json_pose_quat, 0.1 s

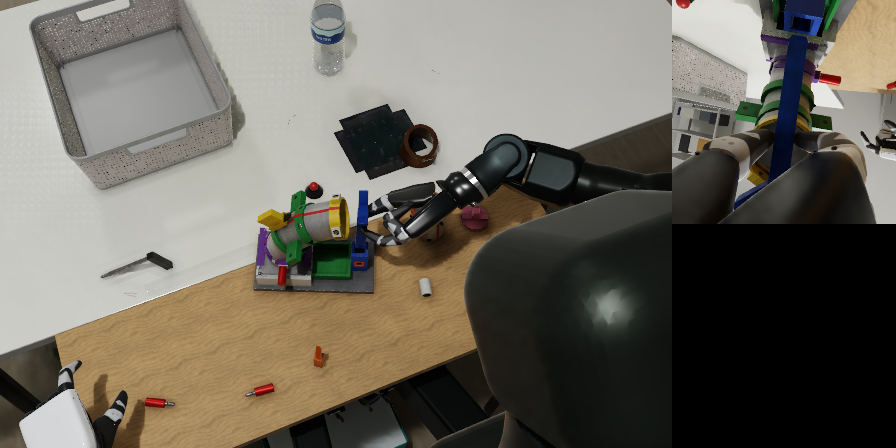R 462 -48 154, 42 80 -43, -91 39 -17, 13, tips -22 58 215, -15 89 209, -21 60 145, -42 70 137, -64 81 133. L 392 388 112, 72 -54 -44, 69 54 49, 67, tips 22 72 187, 15 156 183, 26 99 132, 45 106 120, 66 117 112. Camera -4 184 1107, 44 -18 -88, -38 -93 0
{"right": {"position": [0.462, -0.048, 0.154], "rotation": [0.483, -0.502, 0.678, 0.232], "gripper": 0.013, "thumb": [-0.022, 0.058, 0.215], "index": [-0.015, 0.089, 0.209], "middle": [-0.021, 0.060, 0.145], "ring": [-0.042, 0.070, 0.137], "little": [-0.064, 0.081, 0.133]}, "left": {"position": [0.392, 0.388, 0.112], "rotation": [0.530, 0.482, 0.697, -0.017], "gripper": 0.067, "thumb": [0.022, 0.072, 0.187], "index": [0.015, 0.156, 0.183], "middle": [0.026, 0.099, 0.132], "ring": [0.045, 0.106, 0.120], "little": [0.066, 0.117, 0.112]}}

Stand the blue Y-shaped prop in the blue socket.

{"right": {"position": [0.461, -0.048, 0.150], "rotation": [0.483, -0.503, 0.679, 0.230], "gripper": 0.000, "thumb": [-0.022, 0.057, 0.215]}, "left": {"gripper": 0.073, "index": [0.016, 0.155, 0.183]}}
